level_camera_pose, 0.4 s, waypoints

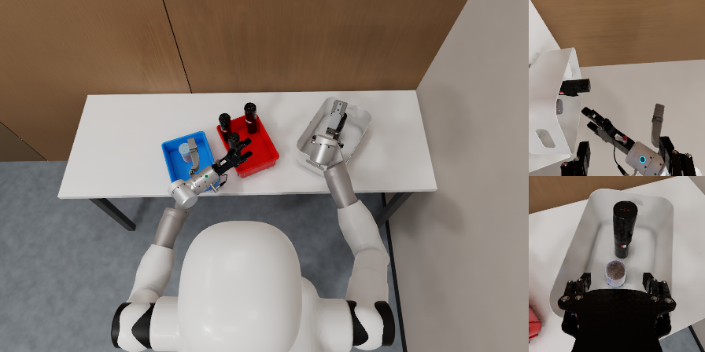R 217 1049 656, 23 77 60, 94 -1 -35, 71. L -65 970 582, 77 0 64, 0 -100 0, 72. Camera 1212, -1 90 44, 100 1 0
R554762414523577560594499465071 L484742396577500564500400500072

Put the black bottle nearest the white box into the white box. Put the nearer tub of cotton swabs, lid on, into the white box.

R553761414522577560594500465072
